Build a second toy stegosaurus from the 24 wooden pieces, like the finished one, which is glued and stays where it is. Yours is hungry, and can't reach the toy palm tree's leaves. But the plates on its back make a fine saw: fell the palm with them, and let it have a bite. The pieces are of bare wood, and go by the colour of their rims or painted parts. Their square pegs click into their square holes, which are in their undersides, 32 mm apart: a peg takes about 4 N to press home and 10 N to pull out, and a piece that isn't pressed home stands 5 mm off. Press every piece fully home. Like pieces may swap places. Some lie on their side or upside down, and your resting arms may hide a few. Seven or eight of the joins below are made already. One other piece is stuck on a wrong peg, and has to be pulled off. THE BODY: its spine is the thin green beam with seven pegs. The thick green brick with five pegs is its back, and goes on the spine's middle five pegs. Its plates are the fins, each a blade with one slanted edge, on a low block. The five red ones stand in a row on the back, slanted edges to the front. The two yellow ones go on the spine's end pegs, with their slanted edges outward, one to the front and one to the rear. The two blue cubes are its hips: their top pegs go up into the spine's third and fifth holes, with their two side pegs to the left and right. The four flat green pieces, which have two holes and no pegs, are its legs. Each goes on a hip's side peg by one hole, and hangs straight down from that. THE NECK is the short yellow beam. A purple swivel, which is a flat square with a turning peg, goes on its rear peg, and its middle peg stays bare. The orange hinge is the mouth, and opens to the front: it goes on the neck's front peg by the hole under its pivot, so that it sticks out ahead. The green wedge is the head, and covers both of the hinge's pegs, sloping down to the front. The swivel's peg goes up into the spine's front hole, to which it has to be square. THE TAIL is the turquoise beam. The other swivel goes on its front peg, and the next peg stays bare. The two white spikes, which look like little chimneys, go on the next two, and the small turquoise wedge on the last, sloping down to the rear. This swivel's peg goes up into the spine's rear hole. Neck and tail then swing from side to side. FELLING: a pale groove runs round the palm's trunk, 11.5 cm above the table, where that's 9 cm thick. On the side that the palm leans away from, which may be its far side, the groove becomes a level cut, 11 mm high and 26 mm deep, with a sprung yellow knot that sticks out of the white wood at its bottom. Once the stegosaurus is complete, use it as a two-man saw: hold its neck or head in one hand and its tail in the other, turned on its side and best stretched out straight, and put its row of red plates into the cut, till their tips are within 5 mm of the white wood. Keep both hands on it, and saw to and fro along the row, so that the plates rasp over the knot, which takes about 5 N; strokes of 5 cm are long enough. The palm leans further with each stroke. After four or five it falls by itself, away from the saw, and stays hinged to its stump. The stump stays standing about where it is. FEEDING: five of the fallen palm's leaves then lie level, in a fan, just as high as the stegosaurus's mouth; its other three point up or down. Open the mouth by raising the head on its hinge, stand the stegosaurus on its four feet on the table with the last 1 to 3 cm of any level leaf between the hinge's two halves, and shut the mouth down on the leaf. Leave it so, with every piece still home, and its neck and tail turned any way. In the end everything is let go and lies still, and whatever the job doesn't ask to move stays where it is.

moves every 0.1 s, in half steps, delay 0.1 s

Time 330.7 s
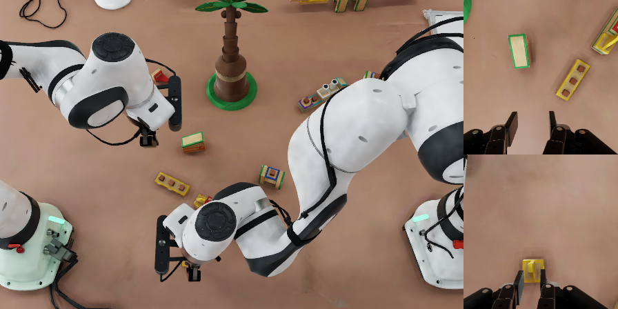C566 R472754293474597498496501600024e574620323 L450725363500600500508500400042e374592301

R492516498
R494514499
R494512499
R494510499
R494508499
